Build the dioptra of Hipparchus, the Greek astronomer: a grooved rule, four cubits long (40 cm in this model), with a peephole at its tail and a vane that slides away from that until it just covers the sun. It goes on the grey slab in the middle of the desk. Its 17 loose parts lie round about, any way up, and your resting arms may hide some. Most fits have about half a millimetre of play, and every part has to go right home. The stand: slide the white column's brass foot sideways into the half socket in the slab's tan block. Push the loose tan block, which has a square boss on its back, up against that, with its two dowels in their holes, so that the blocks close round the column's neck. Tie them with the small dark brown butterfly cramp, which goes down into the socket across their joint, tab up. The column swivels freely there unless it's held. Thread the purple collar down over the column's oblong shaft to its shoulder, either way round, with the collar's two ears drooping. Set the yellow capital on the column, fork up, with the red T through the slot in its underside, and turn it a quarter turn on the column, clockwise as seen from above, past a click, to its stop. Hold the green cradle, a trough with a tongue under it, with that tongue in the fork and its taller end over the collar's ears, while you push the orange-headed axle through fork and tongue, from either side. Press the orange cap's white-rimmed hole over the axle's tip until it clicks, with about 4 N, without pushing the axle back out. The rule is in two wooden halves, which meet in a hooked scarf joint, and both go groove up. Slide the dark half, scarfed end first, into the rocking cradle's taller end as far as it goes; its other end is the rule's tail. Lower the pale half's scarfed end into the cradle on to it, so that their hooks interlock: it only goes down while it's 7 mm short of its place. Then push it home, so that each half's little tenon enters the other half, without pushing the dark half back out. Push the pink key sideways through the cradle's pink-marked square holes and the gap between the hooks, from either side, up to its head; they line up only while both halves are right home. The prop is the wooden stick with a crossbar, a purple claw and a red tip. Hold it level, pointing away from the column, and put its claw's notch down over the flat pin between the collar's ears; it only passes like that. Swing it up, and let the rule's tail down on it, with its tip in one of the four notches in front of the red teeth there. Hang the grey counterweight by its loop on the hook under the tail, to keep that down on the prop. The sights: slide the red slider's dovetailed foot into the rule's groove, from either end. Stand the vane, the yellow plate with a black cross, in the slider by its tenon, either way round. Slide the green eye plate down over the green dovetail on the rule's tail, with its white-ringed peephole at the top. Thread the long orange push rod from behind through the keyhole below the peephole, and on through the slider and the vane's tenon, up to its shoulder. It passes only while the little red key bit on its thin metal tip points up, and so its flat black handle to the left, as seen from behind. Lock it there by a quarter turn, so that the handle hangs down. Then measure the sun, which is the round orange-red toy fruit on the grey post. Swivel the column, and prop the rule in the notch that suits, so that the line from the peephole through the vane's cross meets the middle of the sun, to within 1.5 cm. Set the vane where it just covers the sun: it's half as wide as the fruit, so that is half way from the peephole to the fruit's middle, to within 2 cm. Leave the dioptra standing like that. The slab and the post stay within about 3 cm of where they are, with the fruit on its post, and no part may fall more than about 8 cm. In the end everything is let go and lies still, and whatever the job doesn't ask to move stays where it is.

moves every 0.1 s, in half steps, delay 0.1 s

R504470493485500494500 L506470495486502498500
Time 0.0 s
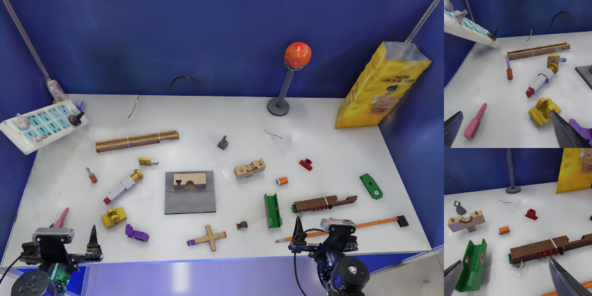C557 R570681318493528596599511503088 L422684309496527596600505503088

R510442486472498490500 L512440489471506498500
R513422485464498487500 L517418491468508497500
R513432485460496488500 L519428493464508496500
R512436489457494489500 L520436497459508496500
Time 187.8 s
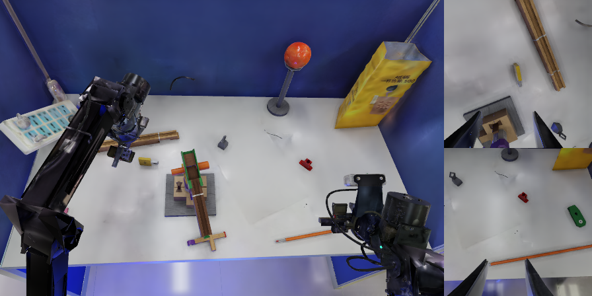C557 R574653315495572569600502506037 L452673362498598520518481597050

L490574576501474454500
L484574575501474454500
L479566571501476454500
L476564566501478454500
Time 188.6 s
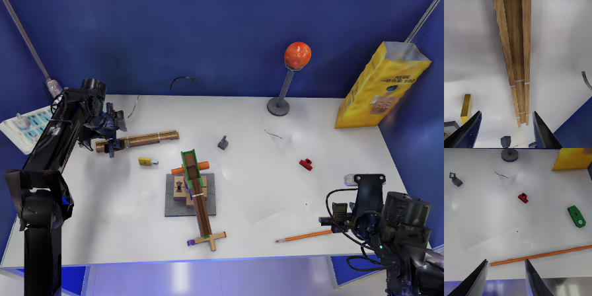C557 R574653316495572569600502506037 L439696383531592525481481596050

L496518520502494480500
L507502511502498486500
L517490507503502490500
L518490503502502492500
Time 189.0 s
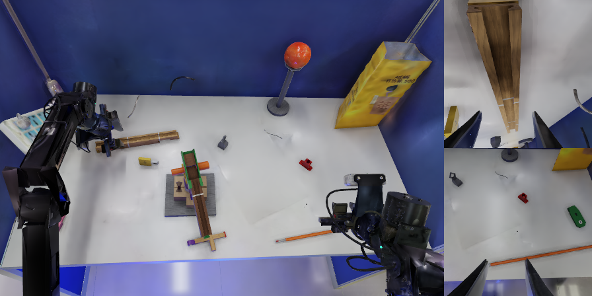C557 R574653316495572569600502506037 L436700386535590526476482595050

L516492501502502492500
L515494500500502492500
L510490501502502494500
L506492502
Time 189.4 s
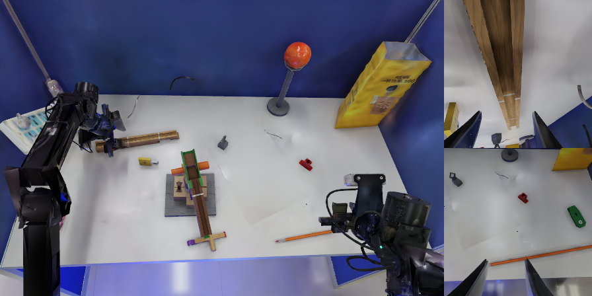C557 R574653316495572569600502506037 L438699386538589526477482596050

L504498499
hold
hold
hold
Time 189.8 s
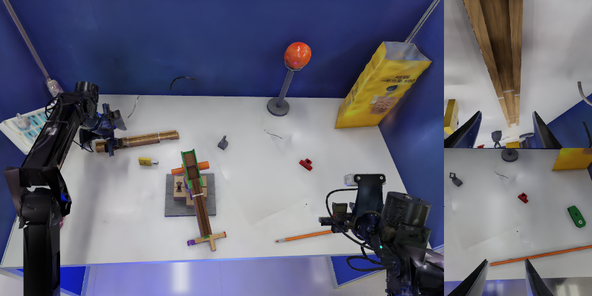C557 R574653316495572569600502506037 L439699386539589526477482596050

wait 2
L507514504498500499500
L514532508494500500500
L518544510492500500500
L518550503489500501500
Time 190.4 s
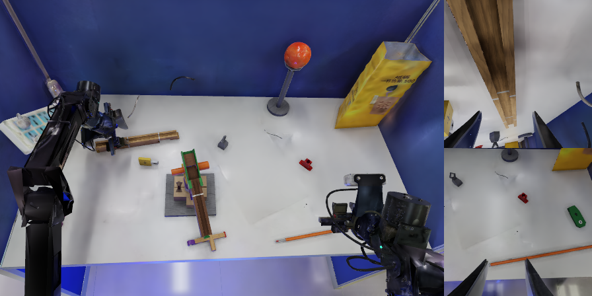C557 R574653316495572569600502506037 L441702388539589525477484596050

L512538503491500502500
L507530504
L500522500
L499516498
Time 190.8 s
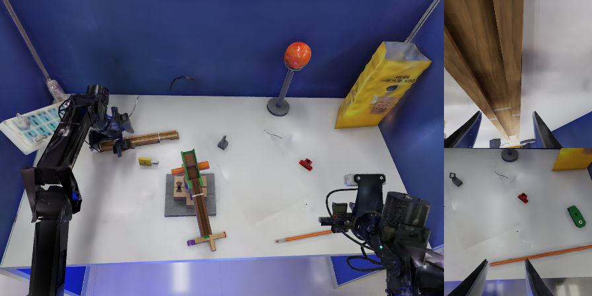C557 R574653316495572569600502506037 L443707388539589522477487596050

L496510499499498502465
L496510499499498502465
L496504501499498502477
L495502503501500502488
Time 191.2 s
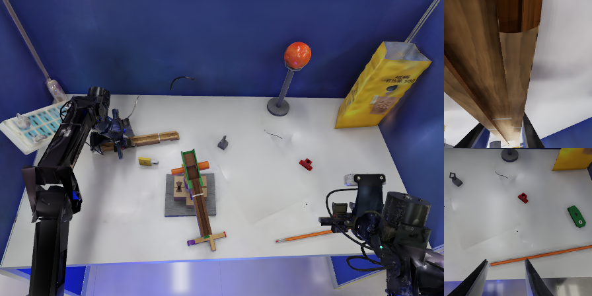C557 R574653316495572569600502506037 L443708388539589521476487596026

L498502501499500502489
L498504499500500500489
L500472500504500499490
L500438500509500498490
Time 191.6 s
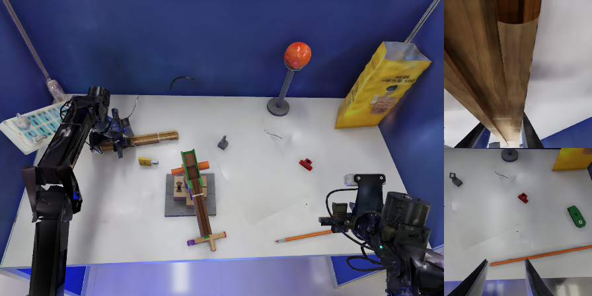C557 R574653316495572569600502506037 L443708388539590522476487596026

L500442500509500498490
L499466502
L500494500
hold
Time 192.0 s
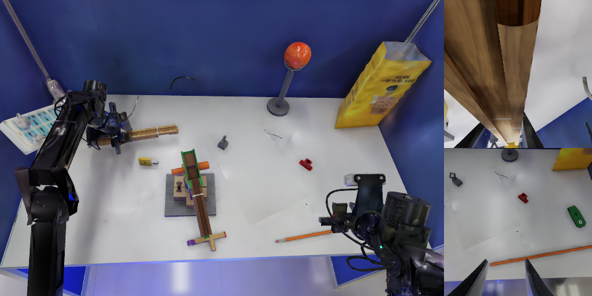C557 R574653316495572569600502506037 L443700388539589525476483596026

hold
L521462494510512503490
L543424490519522508490
L556392487526530510490
L563386485528532510490
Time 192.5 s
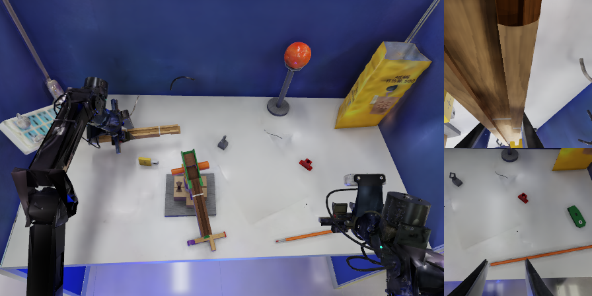C557 R574653316495572569600502506037 L449690387539588529487474596026

R472486531507486506500 L555398477526532512490
R442472562514474510500 L547400474527530514490
R419464578519466514500 L546398470528530512490
R411462574520466516500 L546400466528530512490
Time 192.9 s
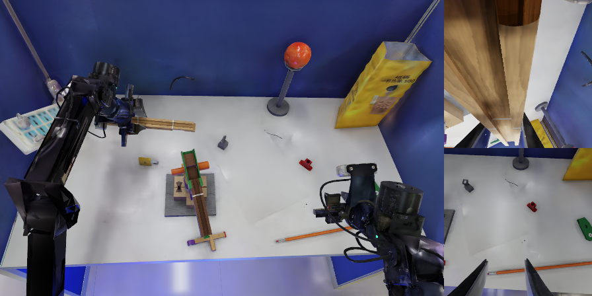C557 R566649324483568572598505519037 L459671382539585535507459591026

R405462566518466516500 L544402459530530513490
R401462560518466516500 L542404456530530513490
R395464550516466517500 L535404452535534515490
R393466544516466517500 L529406444539538516490
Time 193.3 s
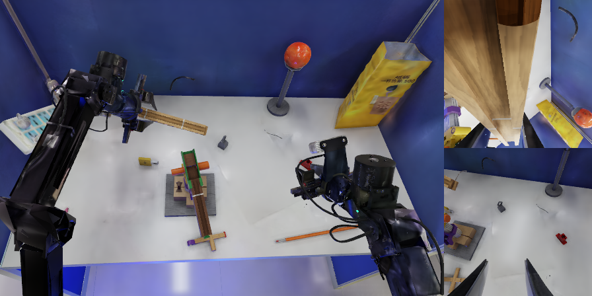C557 R548644336461558571591511541037 L467654372542581542527445579026

R390468534514466517500 L519420449541536516490
R388468527513466519500 L514432460539532516490
R384470518511466518505 L508448465537530515490
R384470512511466518505 L508452465537530515490
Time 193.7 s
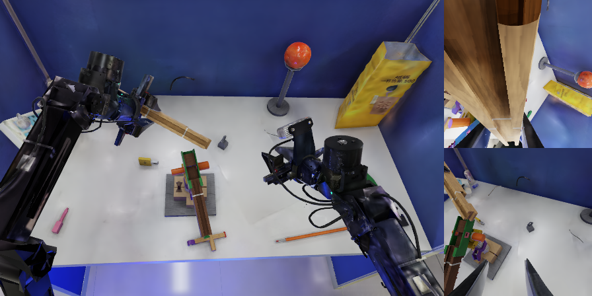C557 R527639341441548565578516560038 L470642361544575549547434559026

R383472501511466518500 L507448450545534517490
R383472495511468518500 L506446437553540520490
R383474486509466517500 L503448428560542524490
R385474481509466519500 L503452428562542524490
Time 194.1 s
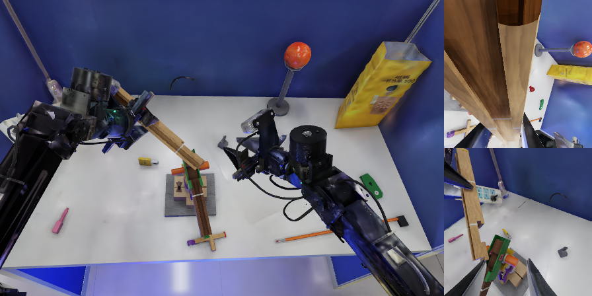C557 R504635341424538553562519576041 L470635348549566557565429527026

R388478471507466519500 L499466427561540526490
R387478465507468519500 L497474426563538527490
R392478456508468517500 L499480460542524519490
R394480450506468516500 L502480494525510507490
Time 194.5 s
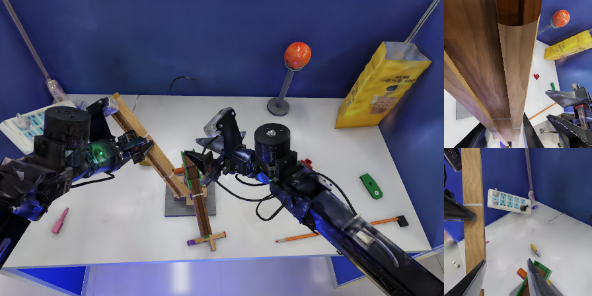C557 R483633334411528537543522587041 L469632333554555563577437490026

R437484467505478512500 L502490513512502501490
R477490487502490507500 L501492511506500500490
R498492499 L502488509506500500490
R501494498 L502488509506500500490
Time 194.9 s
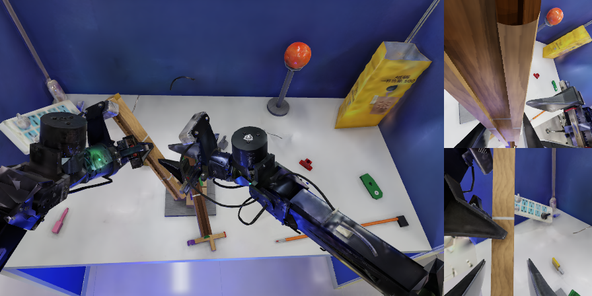C557 R475632330407524529534523591041 L469632333554554564577438488026

R501494498 L502490509506500500490
R501494498 L500494506
R501496498
hold
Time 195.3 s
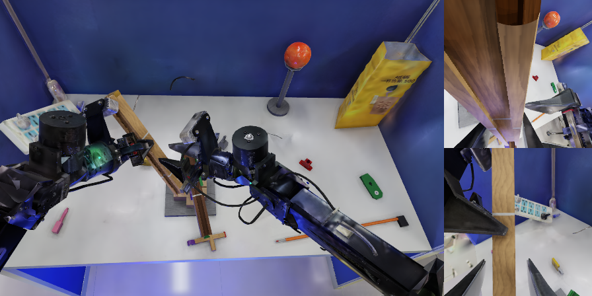C557 R475632330407523528534523591041 L469630334554552566577438486026

hold
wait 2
R484502504
R472506509
R470508510
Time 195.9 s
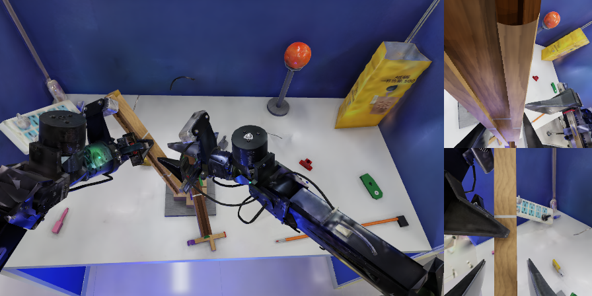C557 R473631330406522527532523592041 L469630335554552566577438486026

R474510511
R478506510
R481506509
R483506508
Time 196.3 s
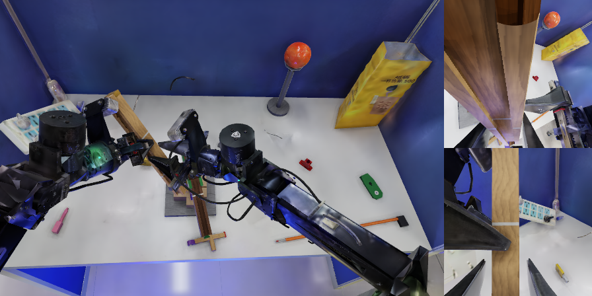C557 R469632331406523527532523592041 L469630335554552566577438486026

R488504507
R488504507
R486506506
R484508506
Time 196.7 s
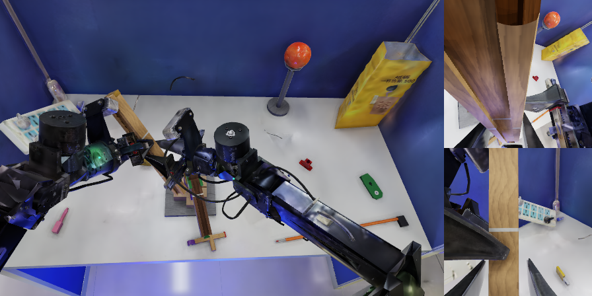C557 R467633332406523527532523592041 L469630335554552566577438486026

R490506505
R495502503
R498502501501502498474
R498502501501502498474
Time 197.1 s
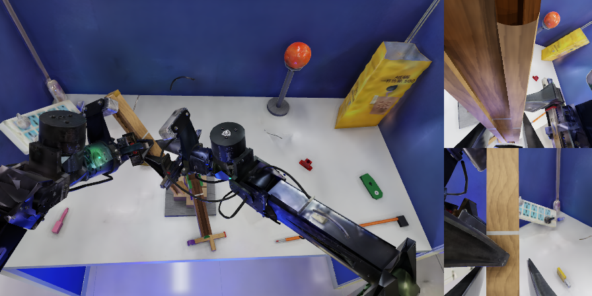C557 R465633333407523527532523592031 L469630335554552566577438486026

R499502502499502498485
R498502499498500499490
R498504499500500500490
R498502499500500500490
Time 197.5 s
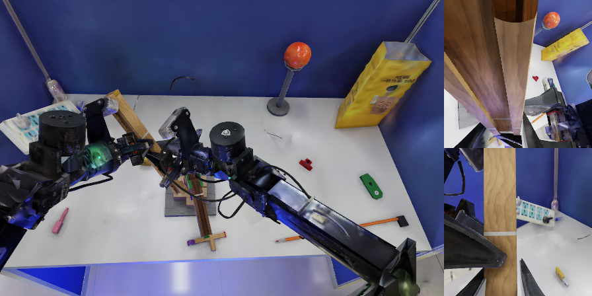C557 R466633333407523529534523591026 L469630335554552566577438486026

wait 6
L502500499500500500514
L502500499500500500512
L500500500500500500509
R501494502
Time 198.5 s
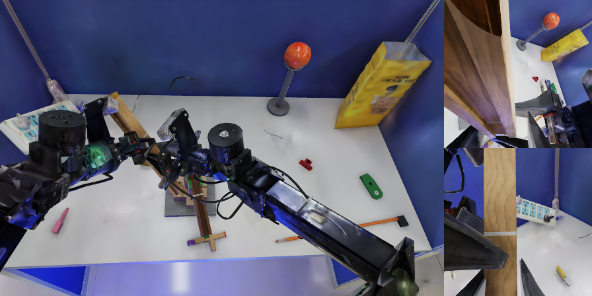C557 R465634333407524528534523591026 L469630335554552566577438485037

R501494502
R501494502
R501494502
R502496501
R502496501 L488492484
R502496501 L476480470
R501496523476504510490 L476498460497498489516
R503496545453506519490 L484526456494496479516
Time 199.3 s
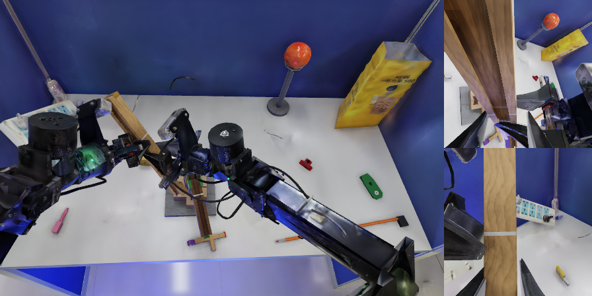C557 R465633334407523528534527590026 L466628330555551567576437486044

R506504558436506525490 L501568461489496467532
R508510557432506526490 L512586468489494461525
R509508555432504526490 L521596473490494457524
R511504553431504528490 L522592473492494456512
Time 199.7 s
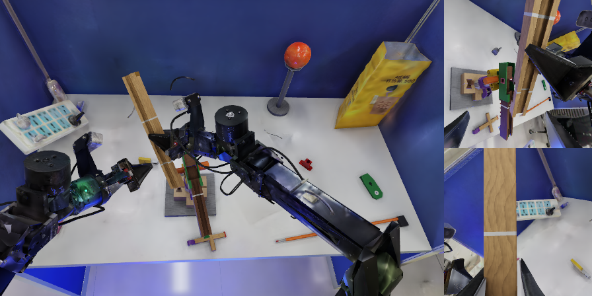C557 R468634347405519525532565569026 L467646322562545565562421496080

R515510555432502526490 L540582493500494456507
R519512556432502526490 L555574512508494459500
R518524558431502523490 L572556532516492459500
R518532560431502523490 L580542538523492457500
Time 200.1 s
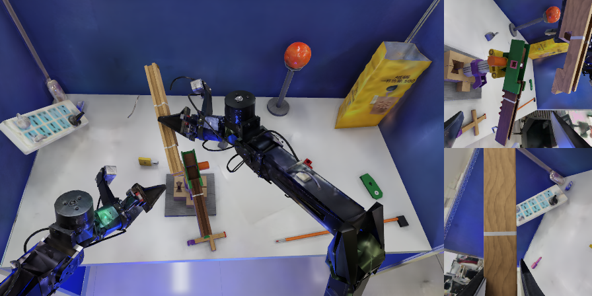C557 R472636359404514522521592534026 L477665322569530566542409498086

R517552561431500521490 L572518519526492455500
R514568565433498522490 L556502494524492453500
R515582561434498520490 L542492477522492452500
R517588555436498519490 L537496467518494453500
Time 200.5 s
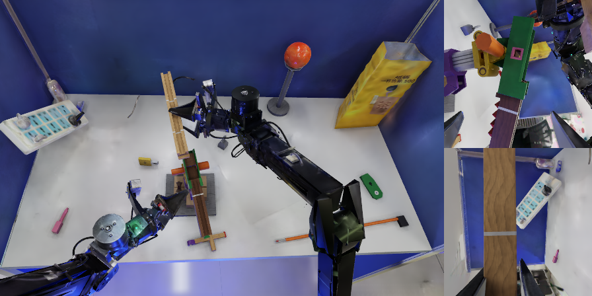C557 R475649373402510519509599492026 L490672322572505569518402489086

R512552531461498511490 L517486478513494469500
R503516509484498506490 L500480492509496484500
R495490494 L491486502504496493500
R495492494 L494500500
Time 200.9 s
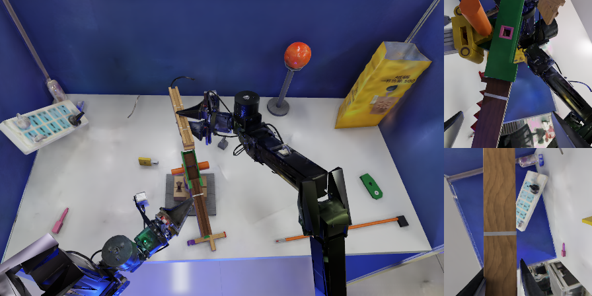C557 R477656378402509518504597474026 L493670319570491570505402483086

R495498494 L496502501
R497498495 L496502501
R497498495
hold
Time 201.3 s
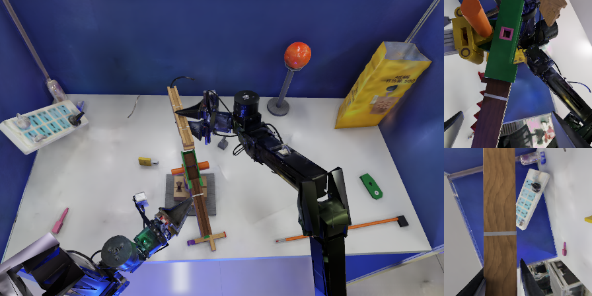C557 R477656377402509517504597474026 L493670319570491571505402483086

hold
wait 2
L508498509
L514498515
L516500515
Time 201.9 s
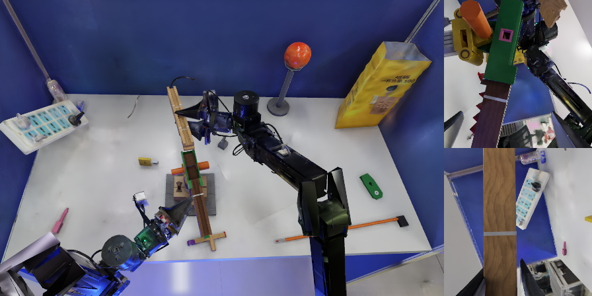C557 R477656377402509517504597474026 L494669321570490571504402482086

L513502512500502500500
L512502510
L512498510
L514496508
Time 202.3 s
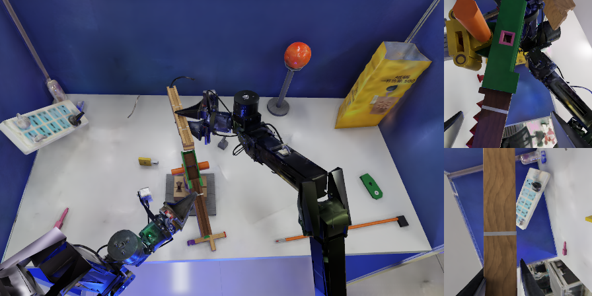C557 R477656377402508517504597475026 L496669323570490571504402482086

L516500509
L513502506
L508502502
L504502499
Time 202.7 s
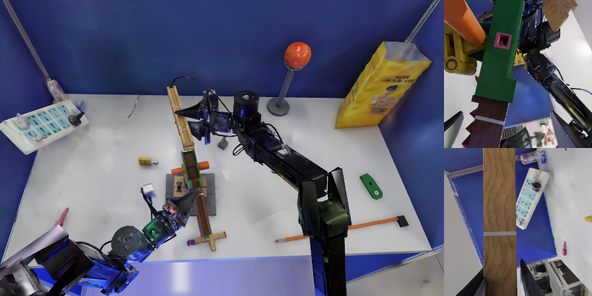C557 R477656377402509517504597475026 L497669325570490571504402482086

L505502497500502500460
L505502497500502500460
L505500497500502500460
L502496499500502500468
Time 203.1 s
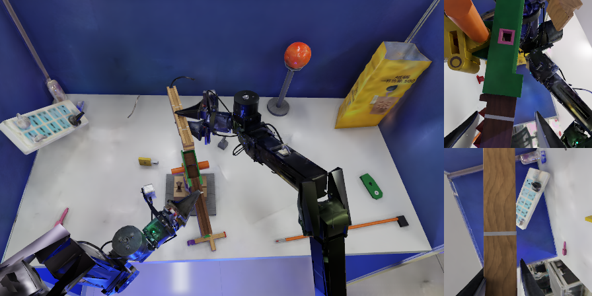C557 R477656377402509517504597475026 L497670325570491571505402483042

L502496499500500500480
L502494499502500499489
L500494500502500499489
L500494500502500499489
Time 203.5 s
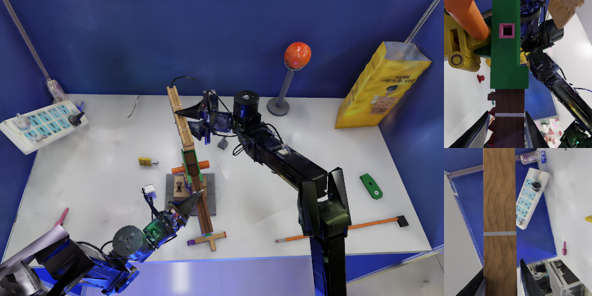C557 R477656377402509517504597475026 L497670324570491571505402483033

hold
hold
hold
hold
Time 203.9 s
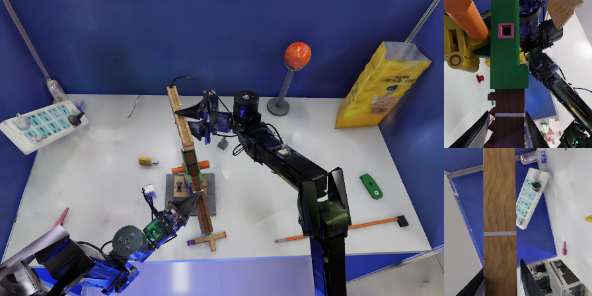C557 R477656377402509517504597475026 L497670324570491571504402483033

hold
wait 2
L496482507475502493490
L494464515450506487490
L491460529434506483490
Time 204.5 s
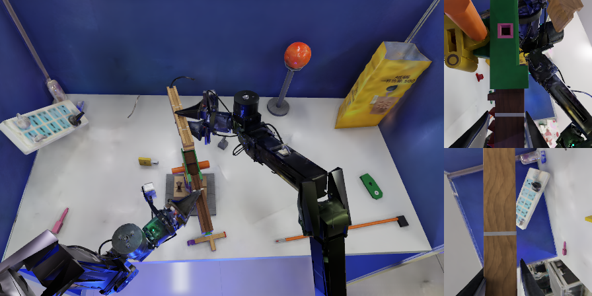C557 R477656377402509517504597475026 L497666325571498571501400496033

L491464537432506482490
R499522496498498499490 L493482523456504487490
R500544492497496497490 L498496508479500494490
R498550491 L499504504492498500490
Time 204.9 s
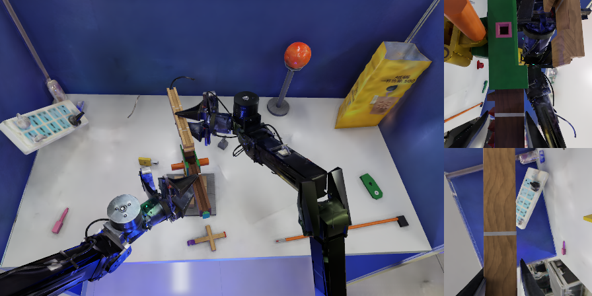C557 R477659376402509516505596474026 L496660330573511568493403523033

R500550494 L499506502494498500490
R499532496 L498506501
R500514500 L497506503
R499504502 L498506501
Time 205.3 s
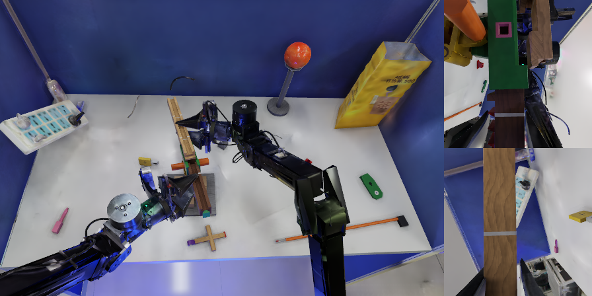C557 R477664375402510515506596473026 L496660330573511568492403524033

R499504502 L498506501
R499504502 L498506501
R499506502 L500506500
R499506502 L500506500
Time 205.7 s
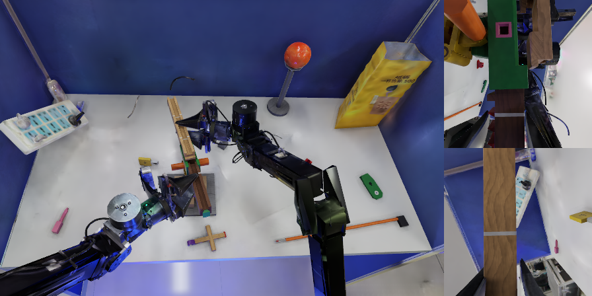C557 R477664375402510515506596474026 L496660330573511568492403525033

R499504502 L498506499
L498506499
L500506500
hold
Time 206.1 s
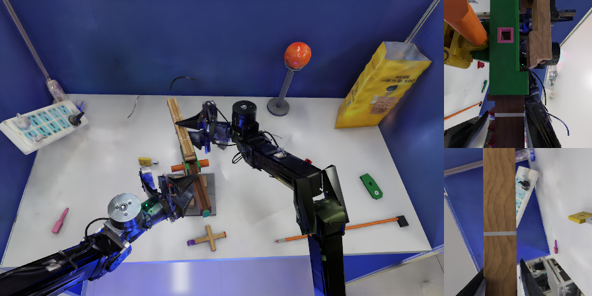C557 R477665375402510515506596473026 L496661330573512568492404526033

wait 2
R504498501500502500490
R508496500502506501490
R508498500
R506494502
